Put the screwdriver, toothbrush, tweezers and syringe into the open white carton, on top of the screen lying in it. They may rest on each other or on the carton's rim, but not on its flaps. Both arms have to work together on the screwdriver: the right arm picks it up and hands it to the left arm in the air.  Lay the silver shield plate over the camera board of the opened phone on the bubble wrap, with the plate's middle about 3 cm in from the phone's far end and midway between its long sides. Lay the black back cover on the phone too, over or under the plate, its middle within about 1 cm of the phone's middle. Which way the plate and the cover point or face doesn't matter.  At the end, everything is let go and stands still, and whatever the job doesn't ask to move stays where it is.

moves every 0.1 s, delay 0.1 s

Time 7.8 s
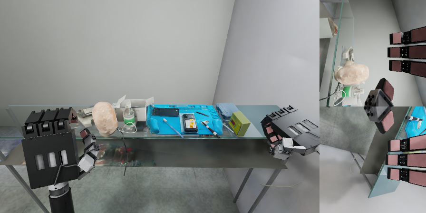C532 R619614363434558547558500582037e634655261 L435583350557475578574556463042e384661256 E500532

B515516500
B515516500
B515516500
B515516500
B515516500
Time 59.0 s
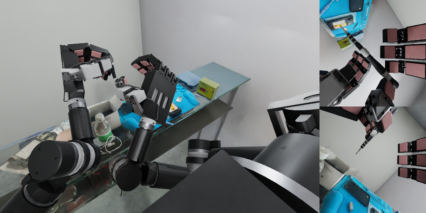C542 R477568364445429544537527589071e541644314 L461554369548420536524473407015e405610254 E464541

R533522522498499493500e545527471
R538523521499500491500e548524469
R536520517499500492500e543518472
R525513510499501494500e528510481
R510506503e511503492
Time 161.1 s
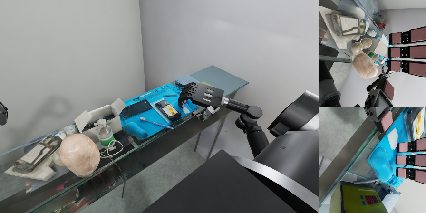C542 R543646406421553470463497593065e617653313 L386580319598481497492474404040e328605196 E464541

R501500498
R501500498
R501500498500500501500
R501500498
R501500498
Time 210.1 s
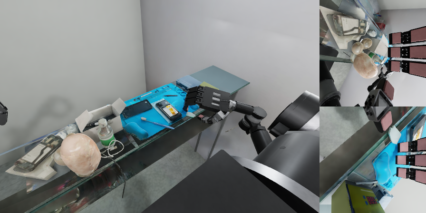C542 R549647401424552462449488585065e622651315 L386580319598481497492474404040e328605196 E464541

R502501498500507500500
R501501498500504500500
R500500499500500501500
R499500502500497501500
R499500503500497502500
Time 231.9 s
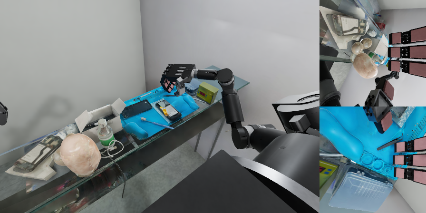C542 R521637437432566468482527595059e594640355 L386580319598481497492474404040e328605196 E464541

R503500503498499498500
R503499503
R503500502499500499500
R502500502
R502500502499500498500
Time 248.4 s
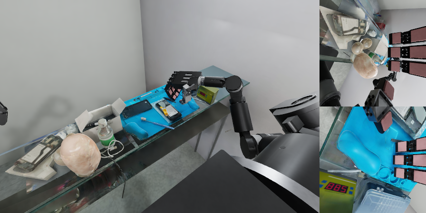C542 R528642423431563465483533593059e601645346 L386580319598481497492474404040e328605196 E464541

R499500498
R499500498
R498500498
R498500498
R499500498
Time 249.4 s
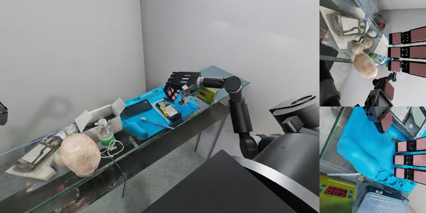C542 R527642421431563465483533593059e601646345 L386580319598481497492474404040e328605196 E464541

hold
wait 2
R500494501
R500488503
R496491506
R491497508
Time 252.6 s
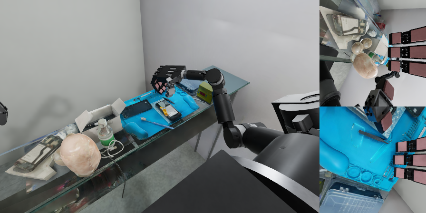C542 R508638434430563466484533593059e584640355 L386580319598481497492474404040e328605196 E464541

R498500501
R498500501
R498500501
R497500502
R497500502500501500500
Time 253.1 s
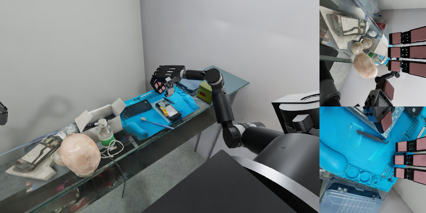C542 R507638435430563466484533593059e584639355 L386580319598481497492474404040e328605196 E464541

R498500501
R498500501
R498500501
hold
hold
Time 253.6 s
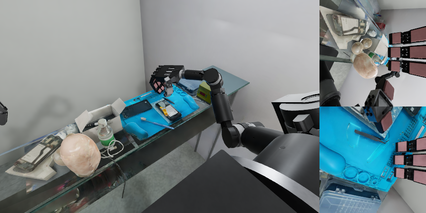C542 R506639435430563466485533593059e583639355 L386580319598481497492474404040e328605196 E464541

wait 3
R500503495
R501506490
R502505492
R501505498
R500507500
R502504498
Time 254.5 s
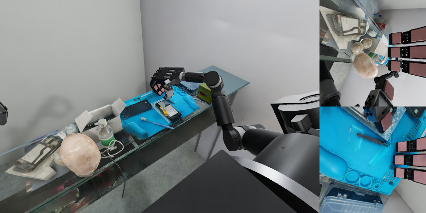C542 R506641433430563467485533593059e584641353 L386580319598481497492474404040e328605196 E464541

R504501497
R507500499
R510500500
R508500500
R507500500
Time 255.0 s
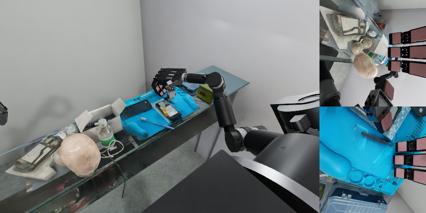C542 R509642432430563466485533593059e586642352 L386580319598481497492474404040e328605196 E464541

R508500499
R508500499
R506501500
R506501499
R506500498
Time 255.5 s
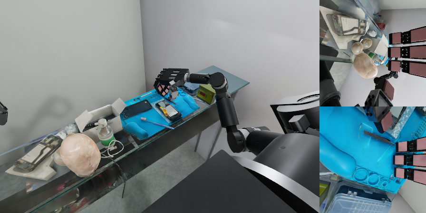C542 R512642431430563466485533593059e589643351 L386580319598481497492474404040e328605196 E464541

R505500498
R505500498
R505500498
R504500498
R503500499
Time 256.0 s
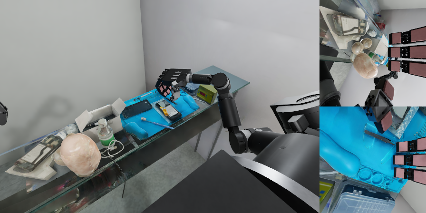C542 R515642430430563466485533593059e591643351 L386580319598481497492474404040e328605196 E464541

R503500499
R503500498
R502500498
R502501499
R502501499
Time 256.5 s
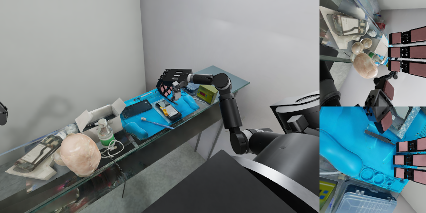C542 R516642429430563466485533593059e592643350 L386580319598481497492474404040e328605196 E464541

R502500498
R503500498
R503500499
R502500499
R502500498
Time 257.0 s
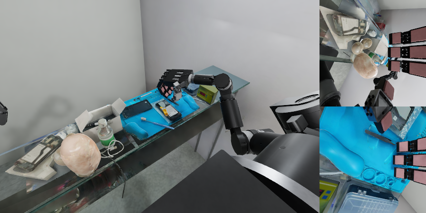C542 R517642429430563466485533593059e593644349 L386580319598481497492474404040e328605196 E464541

R502500498
R502500499
R502500499
hold
hold
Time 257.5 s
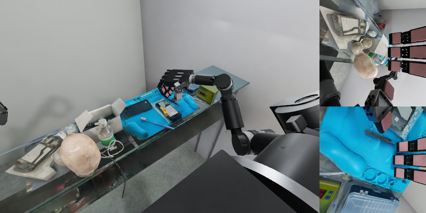C542 R518642428430563466485533593059e593644349 L386580319598481497492474404040e328605196 E464541

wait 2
R504500497501500499500
R507500495
R506500495501500498500
R506500495502500498500
R506500496
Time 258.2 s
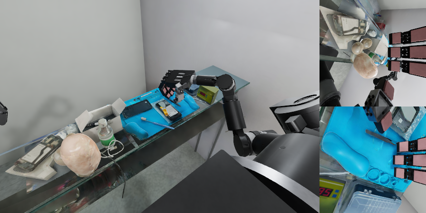C542 R520642426431565468486532594059e595645348 L386580319598481497492474404040e328605196 E464541

R506500496501499498500
R505500497
R504500497
R504500497501500499500
R504500497
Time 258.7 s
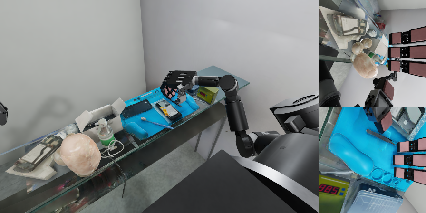C542 R523641424433567468486530594059e598645347 L386580319598481497492474404040e328605196 E464541

R504500497
R503500498501500499500
R503500498
R502500498
R502500498
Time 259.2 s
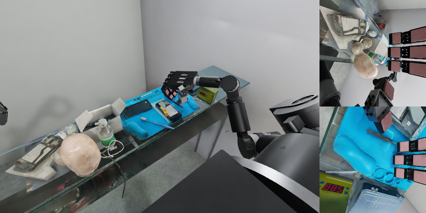C542 R524641423434569469486529595059e599645346 L386580319598481497492474404040e328605196 E464541

R502500499501499499500
R502500499
R502500498
R502500498
R502500499
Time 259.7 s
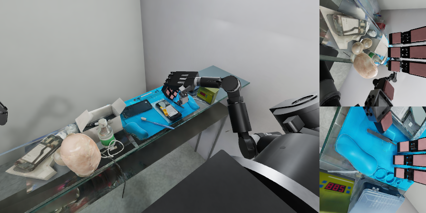C542 R525641422435570469485529595059e600645346 L386580319598481497492474404040e328605196 E464541

R502500499
R503500498501500499500
R503500498
R502500499
R502500499
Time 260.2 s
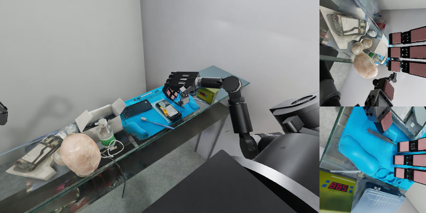C542 R526641421436570470486528595059e601646345 L386580319598481497492474404040e328605196 E464541

hold
hold
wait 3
R505500496501499499500
R509500492502499498500
R509501493
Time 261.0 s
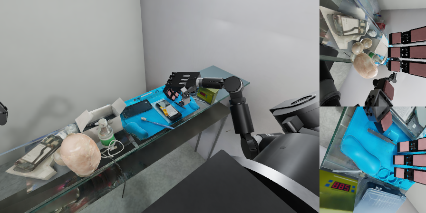C542 R528641420437571470485527595059e603646345 L386580319598481497492474404040e328605196 E464541

R508501493502500499500
R508500493
R508500494501499499500
R507500496
R506500496501500499500
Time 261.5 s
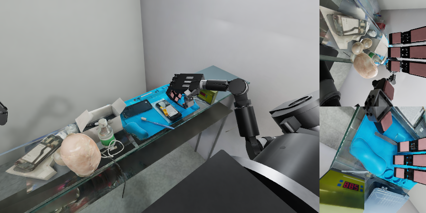C542 R532641416438573471485525596059e607647342 L386580319598481497492474404040e328605196 E464541

R505500495501500499500
R505501496501499499500
R505500497
R504500497501500499500
R504500497
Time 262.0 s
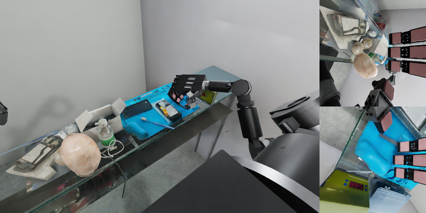C542 R535641414440575472484523596059e610647340 L386580319598481497492474404040e328605196 E464541

R503500498
R503500498501499500500
R503500498
R503501498
R502500498
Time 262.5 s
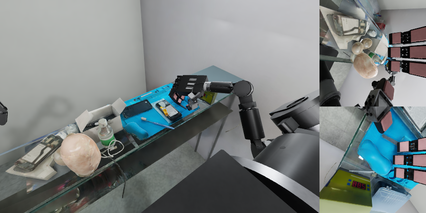C542 R536641413440575472483522596059e611647339 L386580319598481497492474404040e328605196 E464541

R502500498500500499500
R502500498
R502500499
R502500499501499500500
R502500498
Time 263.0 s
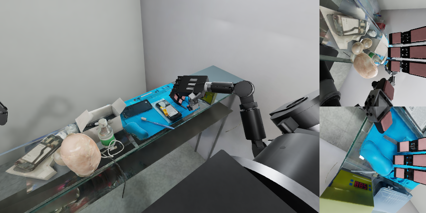C542 R537641412441576472483522596059e612647338 L386580319598481497492474404040e328605196 E464541

R502500498
R502500499
R502500499500500499500
R502500498
R502500498
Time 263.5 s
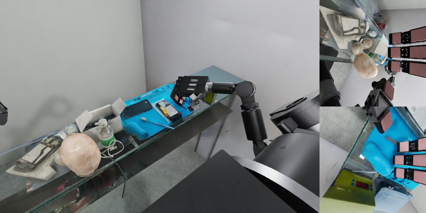C542 R538641411442576472483522596059e613647338 L386580319598481497492474404040e328605196 E464541

hold
hold
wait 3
R500495501
R499491503
R499494502
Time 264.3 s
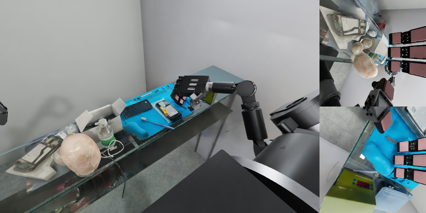C542 R538640411442577472483522596059e614646339 L386580319598481497492474404040e328605196 E464541

R500498501
hold
hold
R494498502499504499517
R489497503498508499517
R487496504499508499505
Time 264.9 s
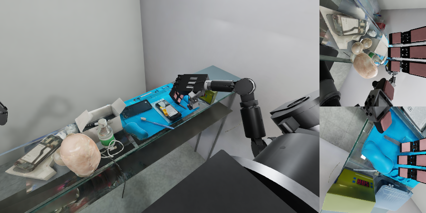C542 R537639412441577474488523596074e611646341 L386580319598481497492474404040e328605196 E464541

R488497504499507499500
R489496504499506499500
R490497503499506500500
R491497503499506500500
R492498502499505499500
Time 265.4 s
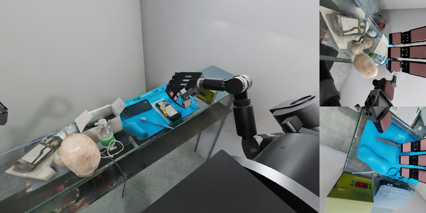C542 R531638414439577480501526597076e603646345 L386580319598481497492474404040e328605196 E464541

R492497502499504499500
R493498502499504500500
R495498502499503500500
R495498501499502500500
R495498501500503500500
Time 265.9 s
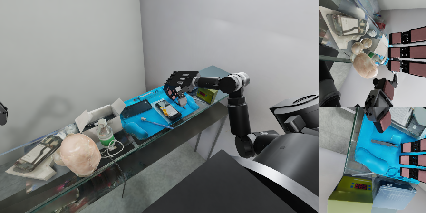C542 R528637415438577483508528596076e596645347 L386580319598481497492474404040e328605196 E464541

R495499501500503500500
R495499501499502500500
R496499501499502500500
R497499501500502499500
R497499501500502499500
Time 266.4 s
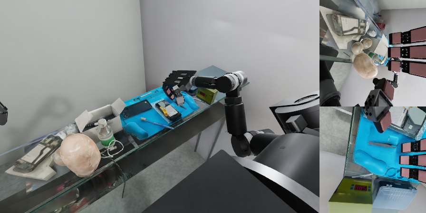C542 R526636416438577485513529595076e592645348 L386580319598481497492474404040e328605196 E464541

R497499501
R497499500499501500500
R497499500499502500500
R497499501
R498499501500501500500
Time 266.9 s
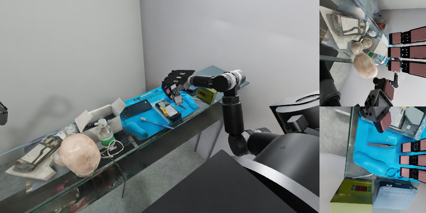C542 R524636416438577486516530594076e589644349 L386580319598481497492474404040e328605196 E464541

R498499501500502500500
R497499501
R497500500499501500500
R498500500499502500500
R497499501
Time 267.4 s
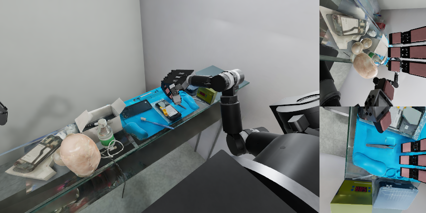C542 R523636417438577487519531593076e587644349 L386580319598481497492474404040e328605196 E464541

R498499501
hold
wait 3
R499504499
R498509499
R499509498
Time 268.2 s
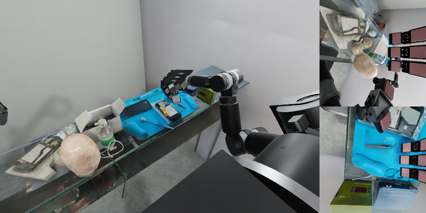C542 R523637417437577488520531593076e587644349 L386580319598481497492474404040e328605196 E464541

R500507498
R502503498
R503501497
R507500497
R511500496
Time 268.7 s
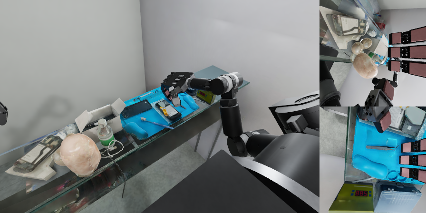C542 R523639416438577488520531593076e588646347 L386580319598481497492474404040e328605196 E464541

R511500496
R506500498
R505501497
R507500496
R507500496
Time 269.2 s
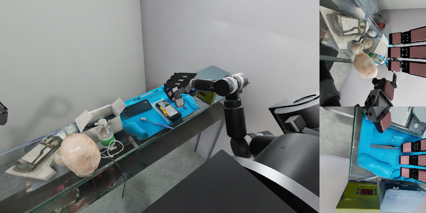C542 R528639414438577488520531593076e592646345 L386580319598481497492474404040e328605196 E464541

R506500496
R505501496
R505501496
R505500496
R503500498
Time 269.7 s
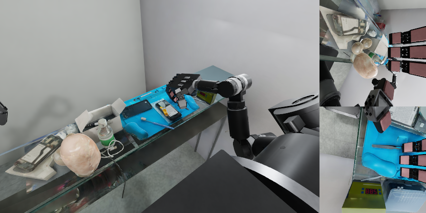C542 R530639412438577488520531593076e595647344 L386580319598481497492474404040e328605196 E464541

R502500499
R503500498
R503500497
R503500498
R503500498
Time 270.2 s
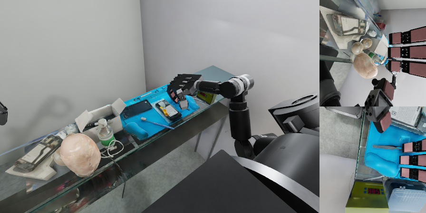C542 R532639410438577488520531593076e596647344 L386580319598481497492474404040e328605196 E464541

R503500498
R502501498
R502501499
R502500499
R502500498
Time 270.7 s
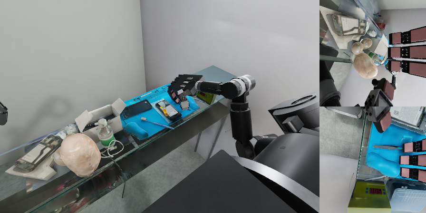C542 R533639410438577488520531593076e597647343 L386580319598481497492474404040e328605196 E464541

R502500498
R502500499e506498503
R502500499e506498503
R503500499
R502500498
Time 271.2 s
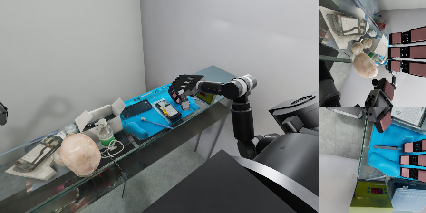C542 R534639409438577488520531593076e599647343 L386580319598481497492474404040e328605196 E464541

R502500498
hold
hold
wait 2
R500498501
R499495503
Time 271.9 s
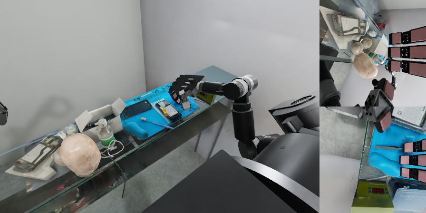C542 R534639408438577488520531593076e599647343 L386580319598481497492474404040e328605196 E464541

R499497508501500499500
R499500512502500497500
R500500509
R500503504
R500507501
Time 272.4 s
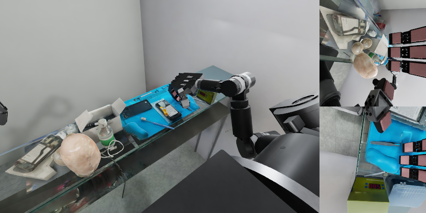C542 R534638412440579489521529594076e598646346 L386580319598481497492474404040e328605196 E464541

R502505498
R503502496
R505500495
R506500494501499499500
R506500494
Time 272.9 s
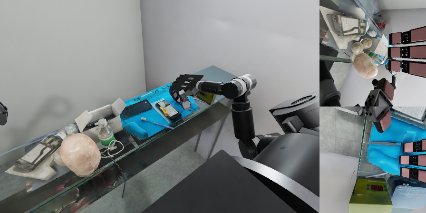C542 R536640411440579489520528594076e600647343 L386580319598481497492474404040e328605196 E464541

R505500494
R505500495
R504500496
R503500497
R503501497e508499500
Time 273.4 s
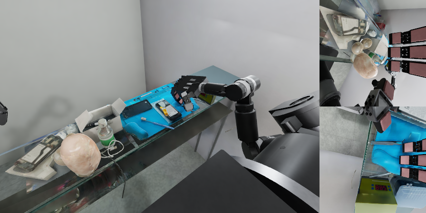C542 R538640408440580489520528594076e603647342 L386580319598481497492474404040e328605196 E464541

R503501497501499499500e508498500
R503500497
R503500497
R503500497
R502500497
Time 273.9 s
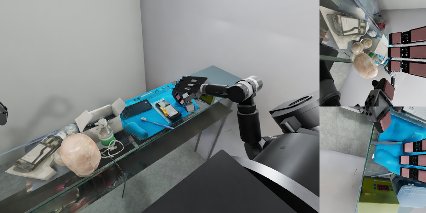C542 R540640406441580489519527594076e606647341 L386580319598481497492474404040e328605196 E464541

R502500498
R502500498
R502500498
R502500499
R502500499
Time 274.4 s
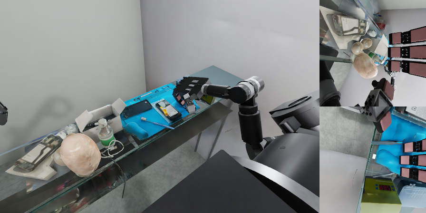C542 R541640405441580489519527594076e607647341 L386580319598481497492474404040e328605196 E464541

R501500498
R501500498
R502500498
R502500498
R502500498500500499500
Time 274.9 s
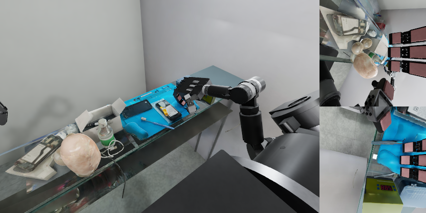C542 R541640404441580489519527594076e608647340 L386580319598481497492474404040e328605196 E464541

R502500498e506498502
Re507498502
hold
hold
hold
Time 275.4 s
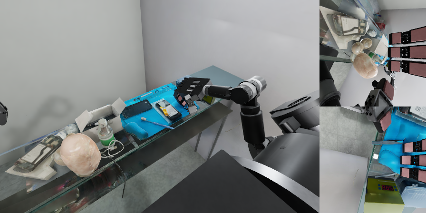C542 R542640404442581489520527594076e609647341 L386580319598481497492474404040e328605196 E464541

hold
R499500501
R498499502
R496499500
R495500498
R498501497
R501501497
R503501497
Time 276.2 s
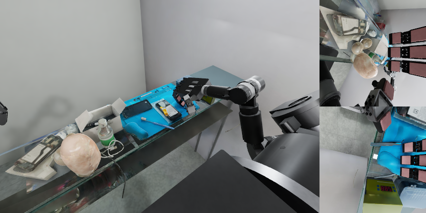C542 R541640403442581489519526594076e608647341 L386580319598481497492474404040e328605196 E464541

R504500497
R504500497
R503500497
R503500498
R503500498
